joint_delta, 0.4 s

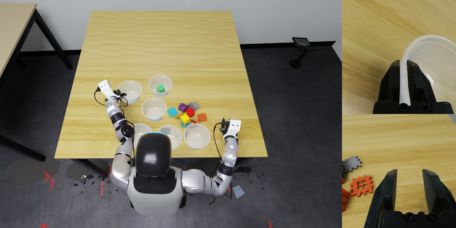R joints -11 -40 -36 -16 37 46 14, 330 -334 132, 96 -6 -27, -6 -100 -1, 30. L joints -89 16 71 46 38 47 -13, 488 266 117, 83 10 -55, 35 -86 37, 9. Camera -119 -49 1028, 46 1 -89, 4 -100 1

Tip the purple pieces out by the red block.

R500500500500500500500501 L559509540599459355530495
